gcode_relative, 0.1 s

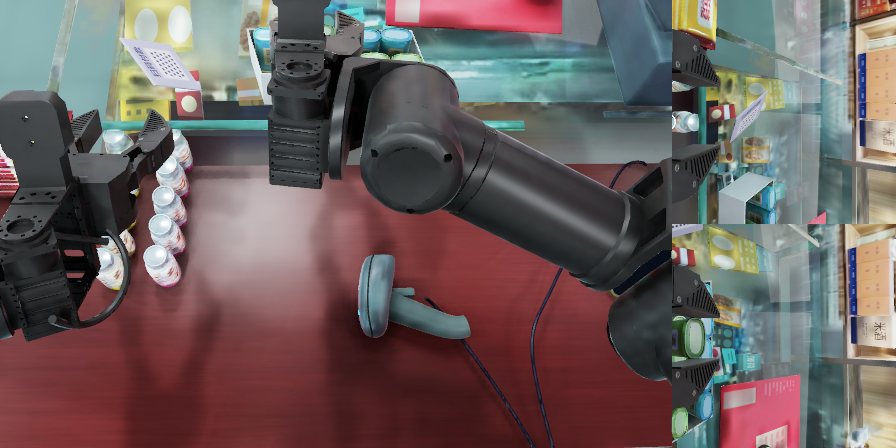R 622 2 264, 82 -2 -58, -2 -100 -1, 39. L 518 209 230, 82 0 -57, 0 -100 0, 56. Camera 149 2 868, 37 -3 -93, -1 -100 2

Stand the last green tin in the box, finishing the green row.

T1 G91 G1 X5.5 Y7.3 Z0.2 A0.0 B0.0 C0.0 S28.8
T2 G91 G1 X0.0 Y0.0 Z0.0 A0.0 B0.0 C0.0 S56.4
